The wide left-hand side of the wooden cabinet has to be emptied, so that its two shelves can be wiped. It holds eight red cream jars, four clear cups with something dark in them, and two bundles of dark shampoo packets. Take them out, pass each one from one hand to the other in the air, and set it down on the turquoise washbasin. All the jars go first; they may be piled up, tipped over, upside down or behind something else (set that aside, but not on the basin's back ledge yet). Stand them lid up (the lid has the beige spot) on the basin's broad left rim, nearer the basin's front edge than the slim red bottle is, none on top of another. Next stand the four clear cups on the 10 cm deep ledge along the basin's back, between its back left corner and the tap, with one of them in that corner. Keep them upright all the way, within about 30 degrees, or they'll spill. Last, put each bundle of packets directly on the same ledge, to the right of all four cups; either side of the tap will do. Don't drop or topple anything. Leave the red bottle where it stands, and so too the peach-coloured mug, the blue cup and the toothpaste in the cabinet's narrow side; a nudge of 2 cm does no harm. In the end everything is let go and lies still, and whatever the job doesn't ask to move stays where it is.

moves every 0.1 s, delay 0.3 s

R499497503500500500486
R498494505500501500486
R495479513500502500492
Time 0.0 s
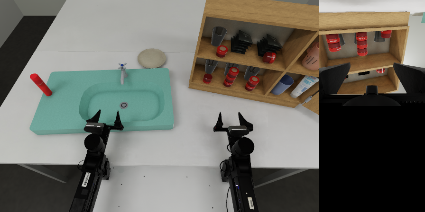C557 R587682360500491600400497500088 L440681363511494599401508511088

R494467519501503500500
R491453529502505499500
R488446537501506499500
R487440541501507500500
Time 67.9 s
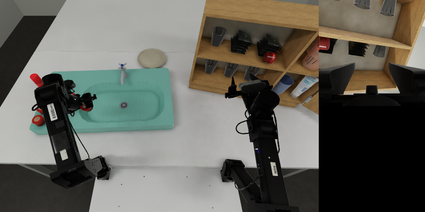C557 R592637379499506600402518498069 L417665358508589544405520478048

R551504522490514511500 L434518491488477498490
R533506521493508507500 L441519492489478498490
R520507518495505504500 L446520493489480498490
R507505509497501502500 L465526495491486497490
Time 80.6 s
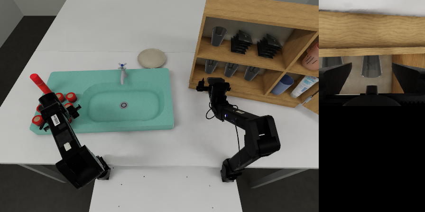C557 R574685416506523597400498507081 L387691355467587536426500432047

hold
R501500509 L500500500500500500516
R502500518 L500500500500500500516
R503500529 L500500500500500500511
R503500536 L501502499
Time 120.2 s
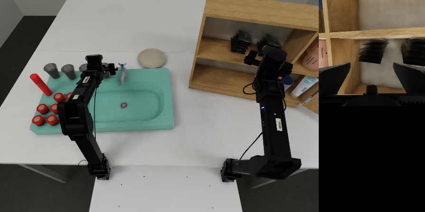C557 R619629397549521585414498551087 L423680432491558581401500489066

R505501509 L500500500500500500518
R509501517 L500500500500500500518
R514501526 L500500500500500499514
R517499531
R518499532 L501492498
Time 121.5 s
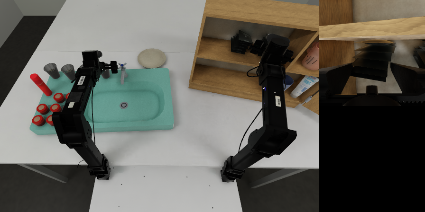C557 R630631416549521584414498551073 L431667423504557582400500505087

R495489491500500500487 L560485455501537500500
R488490473 L559486454501537500500
R482491457 L558484454501538500500
R479493449 L558482453501538499500
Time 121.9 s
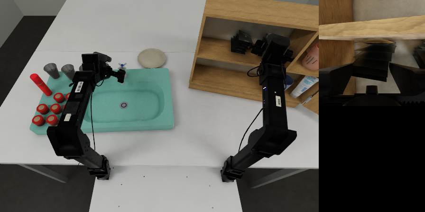C557 R630631416548522585413498550070 L451661408540557572412501548087

R479496449 L557483452501537499500
R480498449 L556485452501537499500
R480498449 L555485451501537499500
R478499450500499500490 L552485453500535499500
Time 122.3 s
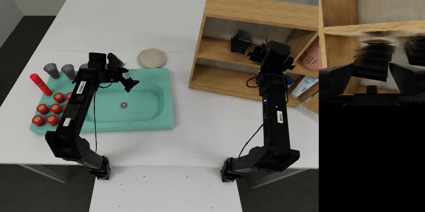C557 R622628400548521585413498549070 L473655392568556547443500582087

R475501451500497500490 L549486455500533499500
R463507463500486500490 L535490465500525499500
R452512474500475501490 L523493474499517499500
R445515486500467500490 L510495486499509499500
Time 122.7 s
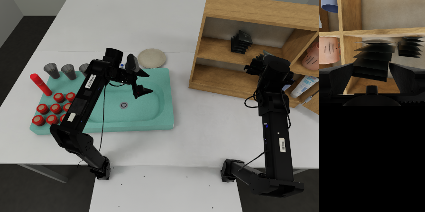C557 R613627381546521586412499547070 L494650377582556514484499599087

R443515491500464500490 L504496491499505498500
R443514493501464499490 L501497494
R443512493501464499490 L501497495
R443510492502463499490 L501497496
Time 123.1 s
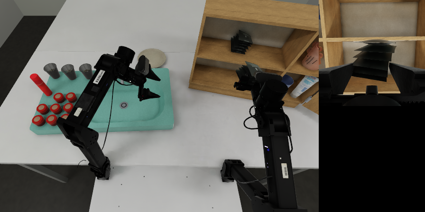C557 R596632372517521596402498518070 L501648370583556498503499600087

R443509492503463500490 L501497496
R443510491503463500490 L500498496
R444509491503464500490 L500499498
R444509490503464500490
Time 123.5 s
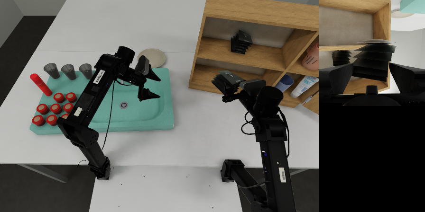C557 R575639371472523593404498472070 L502648369583555497504500600087

R445510489503463500490
R444511490503463500490
R442511490503464500490
R443510494503471501490
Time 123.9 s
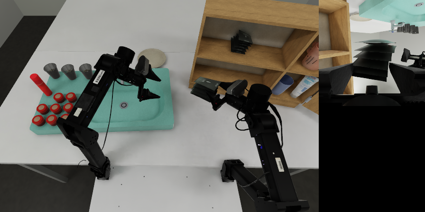C557 R554644369433522571427497432070 L502647369584555496504500600087

R445508498503477501490
R460502503503488501490
R473499505503495501490
R488495504503500501490
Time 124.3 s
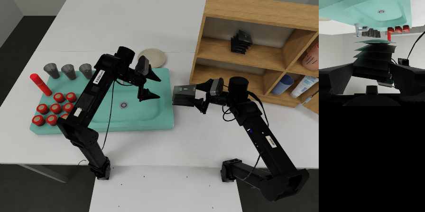C557 R531651368410522537461496408070 L502647369584555496504500600087

R496496502
R500496500
R500496500
R500496499
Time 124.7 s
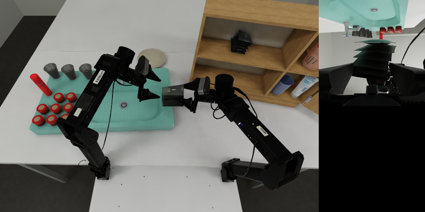C557 R521652369407522531468498405070 L502647369584555496504500600087

R500496499
R500497499
R500498500
hold
hold
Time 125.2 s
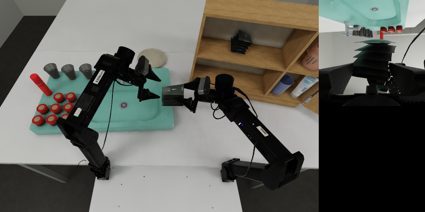C557 R521652369407521531468499405070 L502647369584555496504500600087

hold
L508505500
L516510500
L525515501
L528518503
L523514504
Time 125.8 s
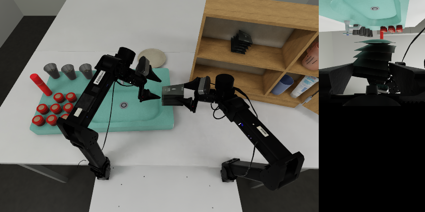C557 R521652369407521531468499405070 L503648368584554495505501600087

L516509504
L508505504501498500470
L504503503501499501470
L502501503501499501482
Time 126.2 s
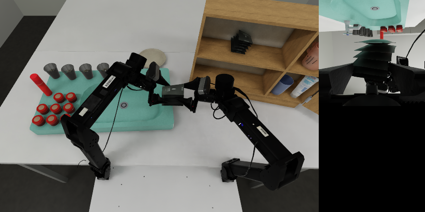C557 R521651369407521531468499405070 L512654367584554495506501600087

L502501502500499501488
R500500500500500500518 L502501502500499501488
R500500500500500500518 L502501502500499501489
R508498497500500500513 L494496502
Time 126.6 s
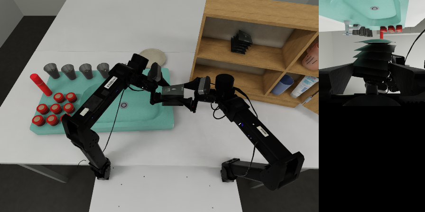C557 R521651369407521531468499405070 L513655368584554495505500600069

R516499494 L485489502
R531496490499500500500 L473489513501490499490
R540495486498501499500 L467493522500481499490
R547492496498512499500 L469500533501471499490
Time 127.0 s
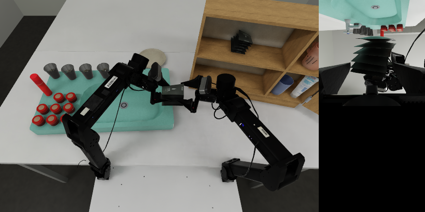C557 R523650369407520532467500406087 L512655369583556496504501600069

R548489506498522500500 L475507540501466499490
R547489518498530500500 L480510543501463499490
R545490523497533500500 L480510545501462498490
R543490526497535501500 L480509545502462498490
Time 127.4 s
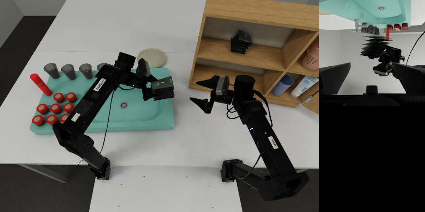C557 R540646368412520543456501410087 L501655377581556518478501597069

R543489526497536501500 L480509544502462498490
R544488527498536501500 L479508543502462498490
R545489526498536501500 L479509544502462498490
R545490526498537501500 L478511544502462498490
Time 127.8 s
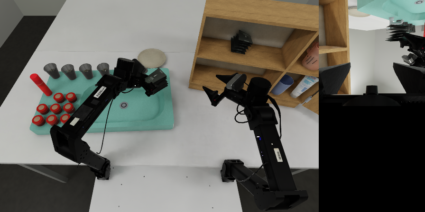C557 R557640375437520576423500436087 L493661392563557552436501577069

R546490526498537501500 L477511542502462499490
R547490528498537501500 L476509542503461499490
R548490529499537501500 L476507542504461499490
R542494535499530501500 L475511541503461499490
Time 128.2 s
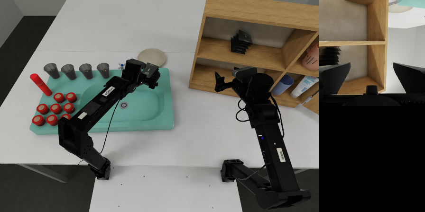C557 R573634385477520595403499477087 L486668407533558575408500540069

R536496539499524501500 L475515539503462499490
R523500533499513500500 L479523530502471499490
R514503525499505500500 L483528521502480500490
R505502513 L489521513502489500490
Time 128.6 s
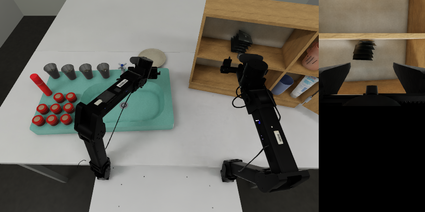C557 R589630397518520596402498519087 L479673422495557582400499495069

R501502505 L492511510503494500490
R499502501 L494501507504497500490
R499502501 L495499504503498501490
R499502501 L495499503502498501490
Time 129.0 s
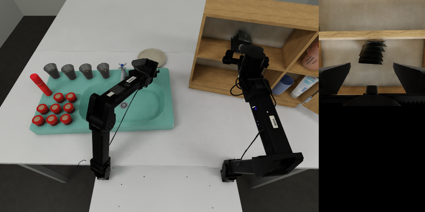C557 R594630405526521594404498527087 L475684429478558579403499474069

R500503501 L496498502
R499503501 L496498502
R500502501 L496498502
R500502501 L496499502
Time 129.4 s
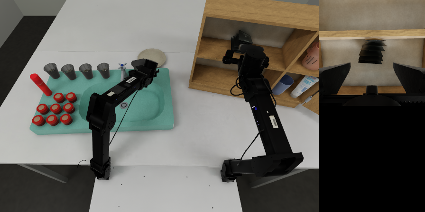C557 R594630405526521594404498527087 L475684429479557580404500474069

L497499501
hold
hold
hold
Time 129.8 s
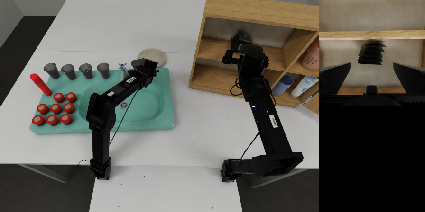C557 R594630405525521594404498526087 L474684430477556580404500472069

hold
R502501509 L500500500500500500516
R505501517 L500500500500500500516
R508501528 L500501500500500500511
R509498535
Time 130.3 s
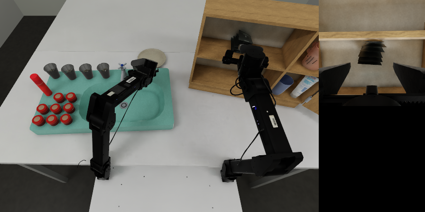C557 R594630406525521594404498526087 L474684430477555580404500472071

R509498536 L501494498
R508499533 L501486496
R506498524 L505473487499506500505
R504497517 L510463479500513500505
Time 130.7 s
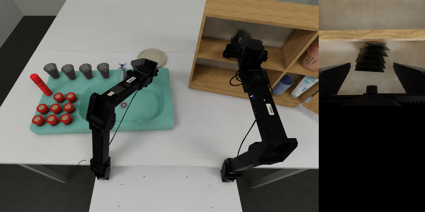C557 R598631417526522594404498527087 L473684430476555580404500472083

R502497509502500500470 L516464471500524500500
R501498504501500500470 L519474465499531500500
R500498502501500500482 L522481464499535501500
R500499501501500500490 L522482465500536500500
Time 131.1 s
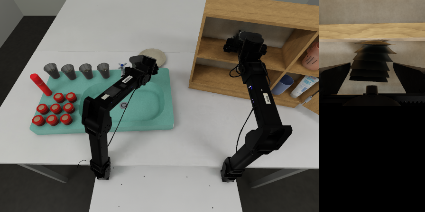C557 R600631425525522594404498527081 L475673425484555582402500481087

R499493496501500500491 L522483465501536500500
R497489490501500499491 L521483464501536500500
R492489471 L522484463501536500500
R488490455 L521485461500536500500
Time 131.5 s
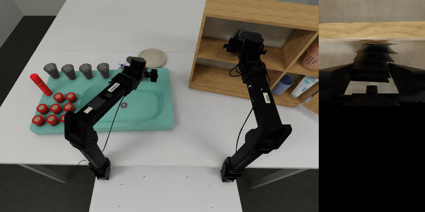C557 R600631426526522594404498527066 L480667413514556582401500517087

R487493446 L521486459500537501500
R488495446 L520485458500537501500
R488497446 L520482458500537500500
R488497446 L520482457500537499500
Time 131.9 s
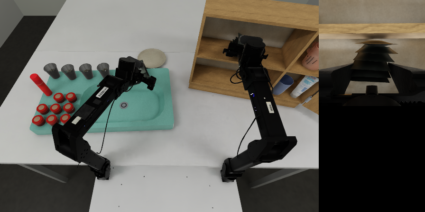C557 R596629414524522595403499525066 L488660399551555566421500561087

R487499447500499501490 L519484456500537499500
R485500447500497501490 L518486455499537500500
R475506459500485501490 L516486457499535500500
R466511471501474500490 L515487459499532499500
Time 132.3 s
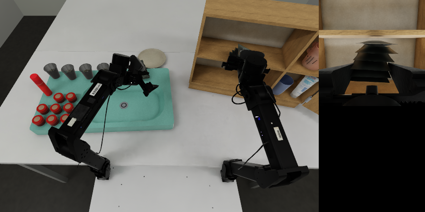C557 R590628393524521595403499524066 L495653386574555538455499589087

R459514483500467500490 L511491467498524499500
R458512487501465500490 L508493475498517499500
R459510489502464500490 L504495484498509498500
R458509490503463500490 L503496489498505498500
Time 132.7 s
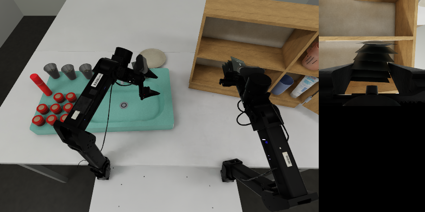C557 R581631379502522598400498503065 L500649374582556507493498600087

R458508489504463500490 L502496493498503498500
R458508488504463500490 L502496494498502498500
R458509488503462499490 L502496494498502497500
R459510488503462499490 L502496494498502497500
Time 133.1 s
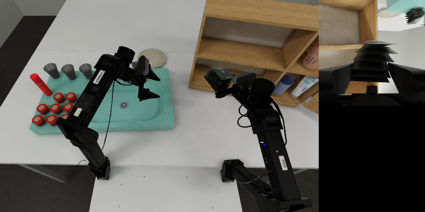C557 R566638377459523589409497459065 L501648370582557499502498600087

R460510487503463500490 L501497495
R460509485504463501490 L500498497
R457510485503463501490 L500499498
R455512484503463501490
